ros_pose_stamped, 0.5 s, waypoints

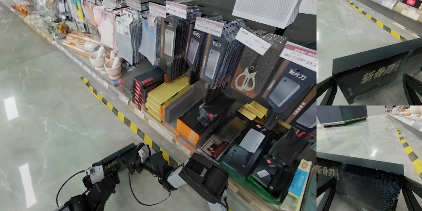R 323 65 115, 59 80 -12, 79 -60 -12, 98. L 252 187 118, 90 9 -42, 13 -99 7, 97. Camera -77 -56 886, 68 -4 -73, -8 -100 -2
right_pose: {position: {x: 0.3232, y: 0.0647, z: 0.1152}, orientation: {x: -0.689, y: -0.295, z: -0.572, w: 0.335}}
right_gripper: {position: 0.0982}
left_pose: {position: {x: 0.2522, y: 0.1871, z: 0.1182}, orientation: {x: -0.839, y: -0.075, z: -0.539, w: 0.005}}
left_gripper: {position: 0.0969}

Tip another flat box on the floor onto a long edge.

right_pose: {position: {x: 0.2915, y: 0.0695, z: 0.1239}, orientation: {x: -0.649, y: -0.322, z: -0.581, w: 0.370}}
left_pose: {position: {x: 0.2473, y: 0.1588, z: 0.1318}, orientation: {x: -0.817, y: -0.092, z: -0.566, w: -0.063}}
left_gripper: {position: 0.0960}
